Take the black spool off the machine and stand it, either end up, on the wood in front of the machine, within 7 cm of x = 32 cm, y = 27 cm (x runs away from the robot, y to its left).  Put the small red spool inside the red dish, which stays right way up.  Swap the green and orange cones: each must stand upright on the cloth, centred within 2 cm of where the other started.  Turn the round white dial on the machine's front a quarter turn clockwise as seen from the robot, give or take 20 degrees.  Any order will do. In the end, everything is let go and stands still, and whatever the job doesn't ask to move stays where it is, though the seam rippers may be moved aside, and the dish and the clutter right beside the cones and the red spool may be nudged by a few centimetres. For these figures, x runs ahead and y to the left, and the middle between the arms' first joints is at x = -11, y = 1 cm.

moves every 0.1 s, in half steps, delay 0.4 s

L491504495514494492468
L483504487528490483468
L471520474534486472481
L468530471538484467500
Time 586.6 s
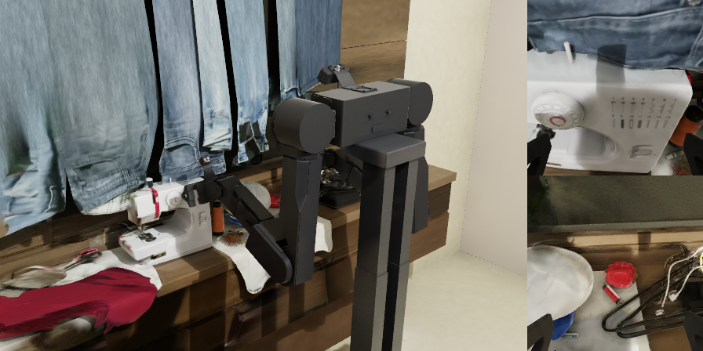C521 R539677749443538573579500562099e620687664 L449675676442536573578497563099e513688579

L464530470540482466500
L468530471540486466500
L470530472537488469500e517500494
L470530472533490469500e508500490
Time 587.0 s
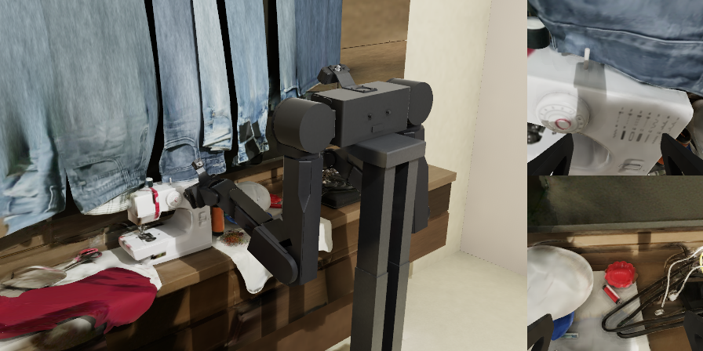C521 R539677749443538573579500562099e620687664 L445674674443526578573473563066e516688579

L480526480520494480500
L482518480510494489500
L491512490505498491500
L495510492
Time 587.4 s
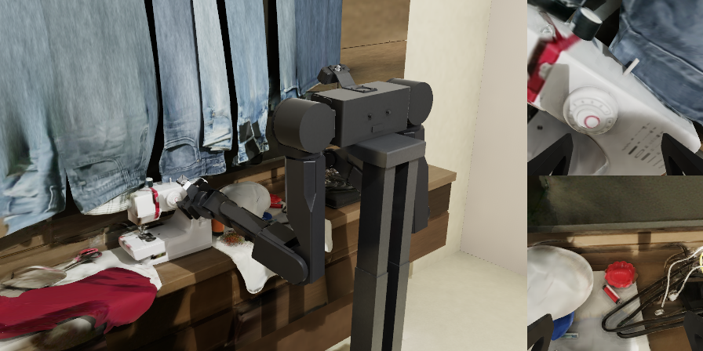C521 R539677749443538573579500562099e620687664 L440677671441514580558438553066e521689579

L498506495
L498506495
L498506495
L498506495
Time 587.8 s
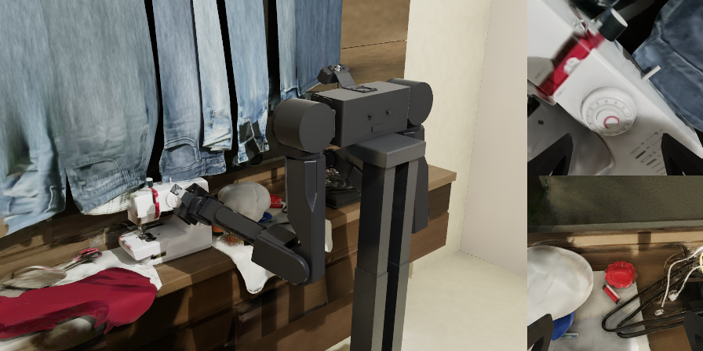C521 R539677749443538573579500562099e620687664 L437679668441512580552430549066e522689579

L499504497
L501504498
hold
L489506513
L479506527
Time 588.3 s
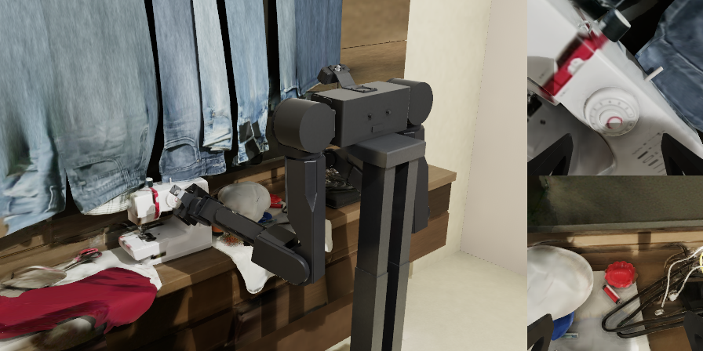C521 R539677749443538573579500562099e620687664 L437679668440512579551430550066e522689579

L472502535
L471486538
L478486530e462498511
L487490523e469498503
L492488522500504506500
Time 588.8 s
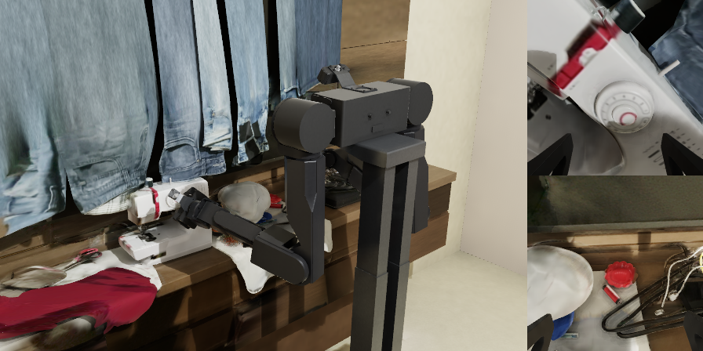C521 R539677749443538573579500562099e620687664 L436682668440515579550429551066e521689579

L490484522
L492484521
L495484519
L495484519
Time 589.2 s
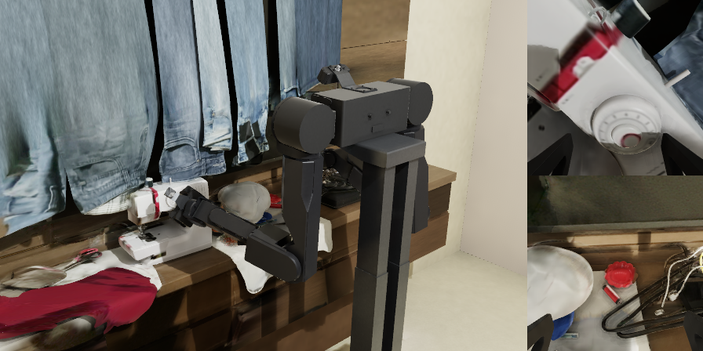C521 R539677749443538573579500562099e620687664 L432683672439514578549429551066e517689582

L495482519
L495482519
L495482519
L495482519
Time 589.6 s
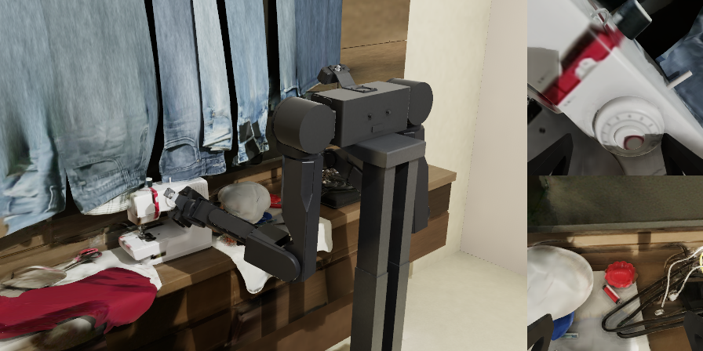C521 R539677749443538573579500562099e620687664 L431683672439514578549429551066e516689583

L495482519
L495482519
L495482519
L495482519
L495482519
L495482519
L495482519500504504476
L495482519500504504476
L491488514501500503487
L491494507
L493494508
L493492508
L493492508
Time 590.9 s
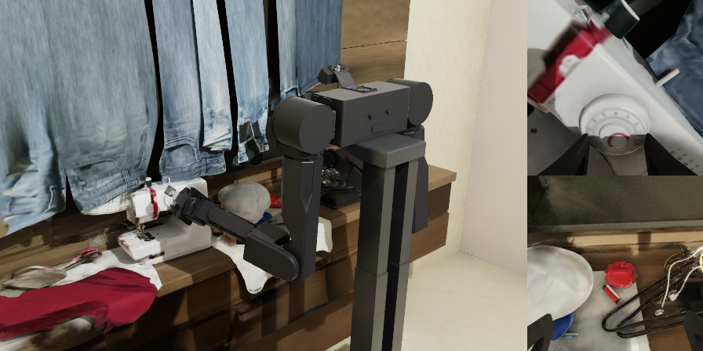C521 R539677749443538573579500562099e620687664 L432682674440512579551429549041e516689583

L493492508
L493492508
L495492509
L495490507
L497492507
L500492506
L500492506
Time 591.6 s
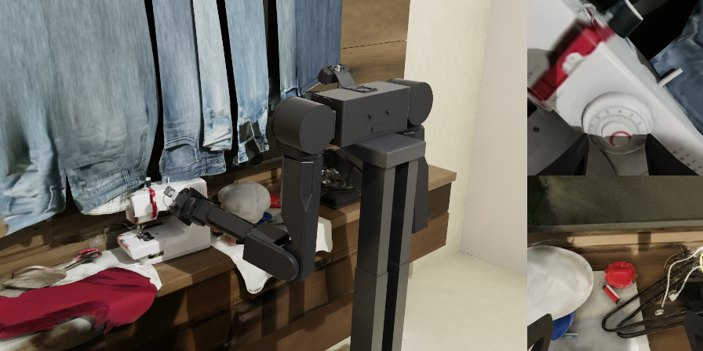C521 R539677749443538573579500562099e620687664 L431682674440513579550429550042e516689583

L500492506
L500492506
L500492506
L500492506
L500492506
L500492506
L500492506
L500492506499502502527
L500492506499502502527
L503486510501504503516
L506480513503504503500
L504482512
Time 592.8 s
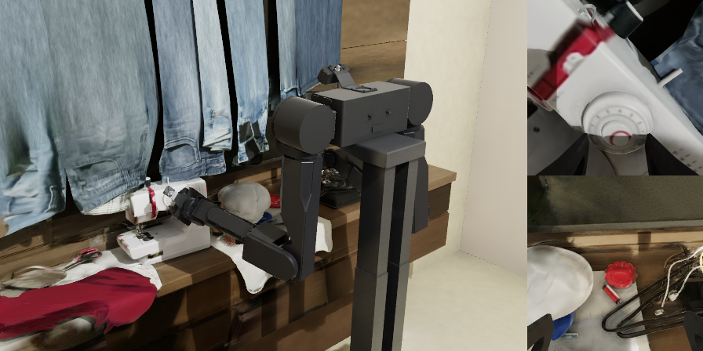C521 R539677749443538573579500562099e620687664 L431682674439513578549429550047e515689583

L503490503
L504502495
L504508495
L504508495
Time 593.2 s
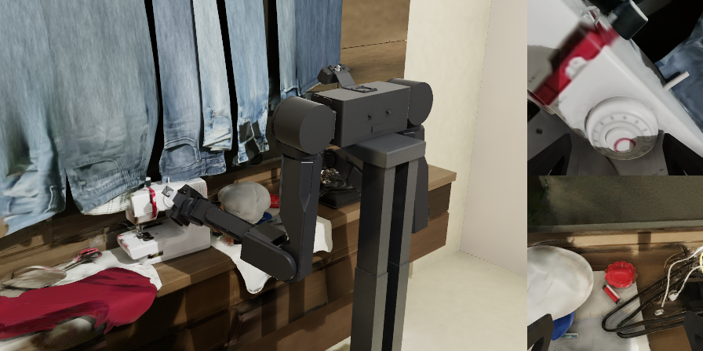C521 R539677749443538573579500562099e620687664 L430682675440513579551430550068e514689583

L501506498
L496504499500500500500
L493500502
L489500502
L485498505499500502500
L483496506
L485496507
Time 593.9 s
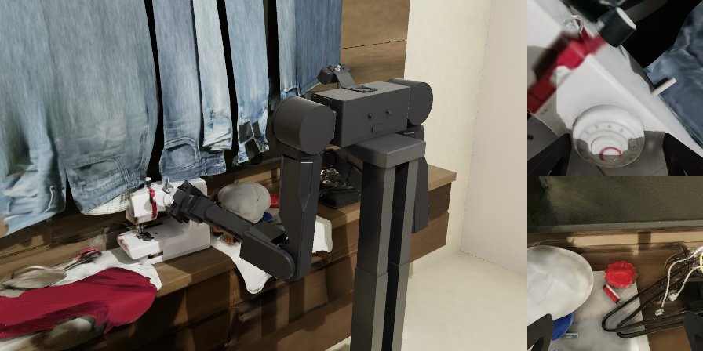C521 R539677749443538573579500562099e620687664 L430680675440512579551430549068e513689584

L488496504
L489498502
L489500500
L489500500
L491500501
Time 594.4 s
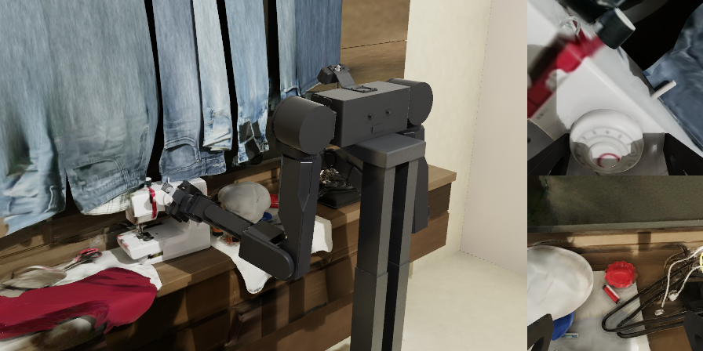C521 R539677749443538573579500562099e620687664 L430680676440512579551430549068e513689585

L493500502
L496500500
hold
hold
hold
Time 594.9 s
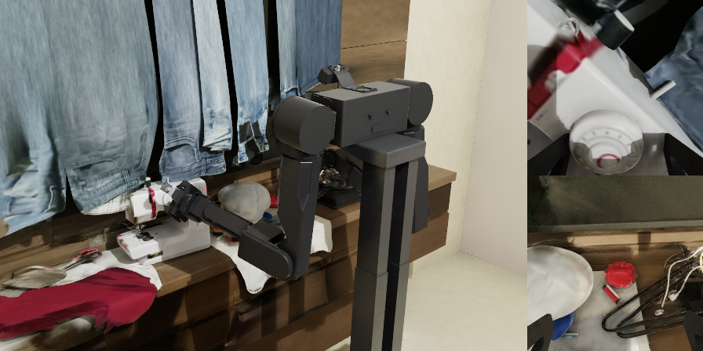C521 R539677749443538573579500562099e620687664 L429680677441512580552430549068e512688585

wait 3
L495504496
L493510491499498497500
L493510491
L496508494
L496508494499498497494
L496508494499498497494
L496510494
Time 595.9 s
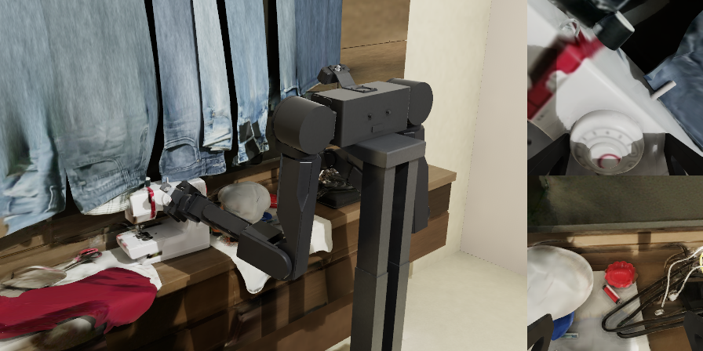C521 R539677749443538573579500562099e620687664 L428680677441512580552430549069e511688585

L498510493
L498510493
L498510493
L498508495501498498477
L498508495501498498477
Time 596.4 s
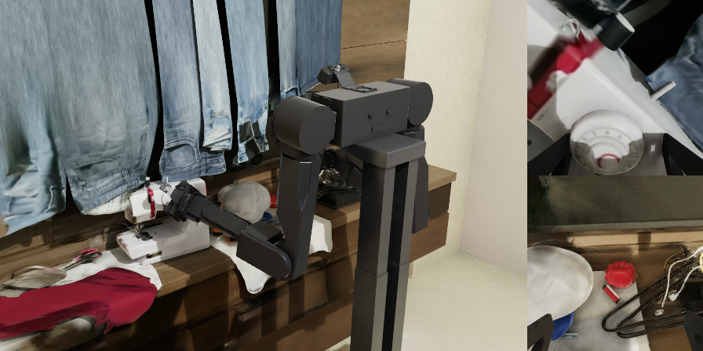C521 R539677749443538573579500562099e620687664 L428680677441512580552430549066e511688585

L501504496500500500486
L506498496500500500492
L508498496500502500492
L508498496500502500492
L508498496
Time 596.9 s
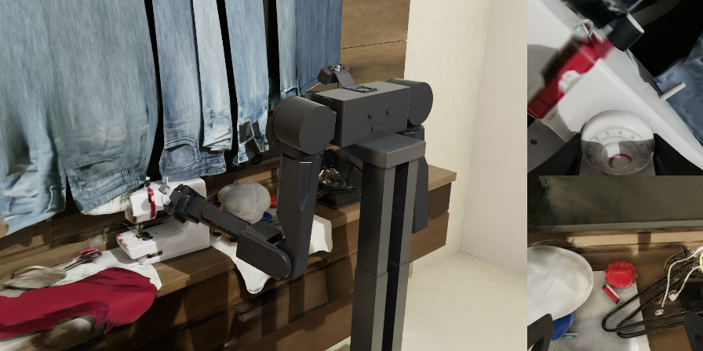C521 R539677749443538573579500562099e620687664 L427681676440513579551430550051e511688585

L508496496
L508498496
L508496496
L507498498
L507500498
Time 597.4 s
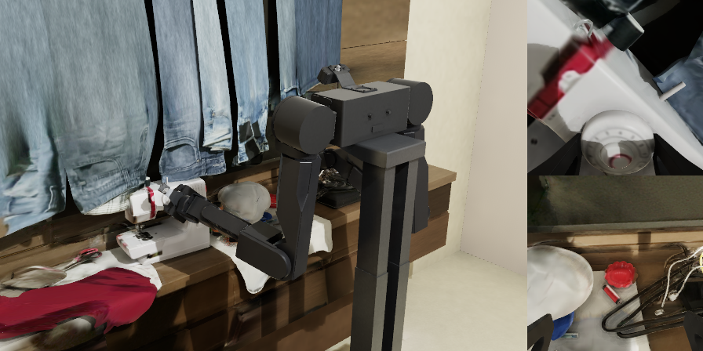C521 R539677749443538573579500562099e620687664 L427681676440513579551430550051e511688585

L505498498
L504498500
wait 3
L503498499481504527490
L503498497463508553490
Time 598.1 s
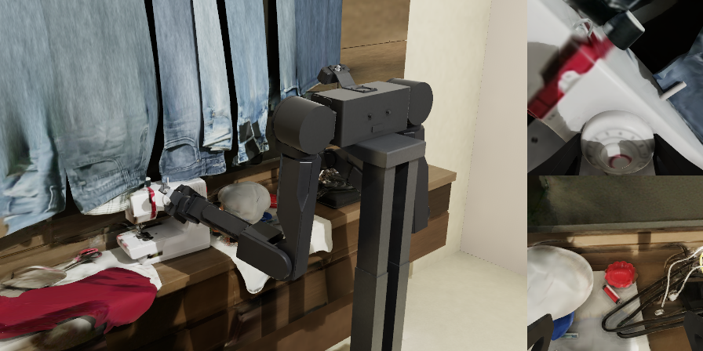C521 R539677749443538573579500562099e620687664 L428681675441513579551430550051e511688583

L501500498453512564490
L498498499447512568490
L498498499446512570490
L498498499445512573490
L498498499446514572490
L498498499447514568490
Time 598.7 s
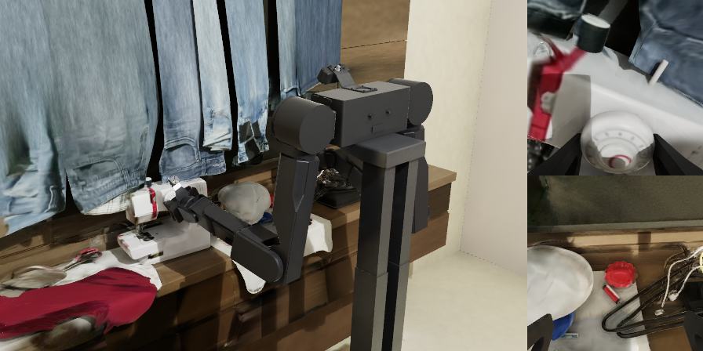C521 R539677749443538573579500562099e620687664 L429681675440513579573470561051e505686577

L498498499450512565490
L497498501454512560490
L499498504473508533490
L499498504493504508490
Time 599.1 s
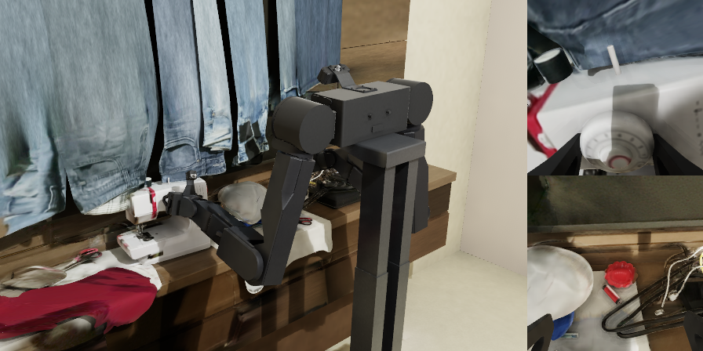C521 R539677749443538573579500562099e620687664 L429681675439512579577536553051e493681569

L498498506
L498498506
L498498506
L498498506
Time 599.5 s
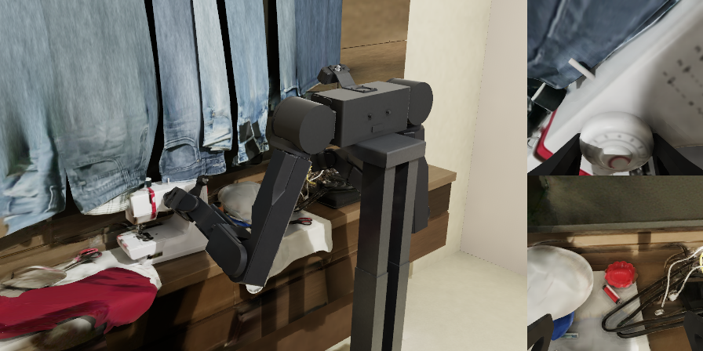C521 R539677749443538573579500562099e620687664 L428681674440512579562570536051e485676564

L498498506
L498498506
L498498506
L499498504
L500498504
L500498504
L500496504
R487510484498498499490 L502496501500500500526
R473520469499494497490 L504496500500500500526
R448538438495488496495 L506502500500500500519
R432556413491484497500 L511510504
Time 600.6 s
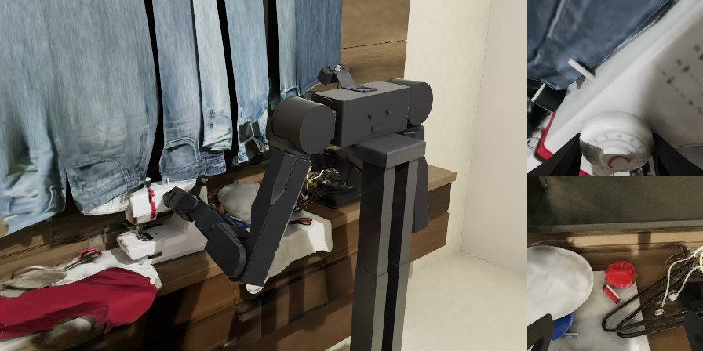C521 R539677749443538573579500562099e620687664 L428681674440513579562570536051e485676564

R417570397487480495500 L522510491
R414576393488480491500 L534508476500502494500
R407574395488482491500 L545512465502502490500
R402574395486482491500 L543518458502502488500
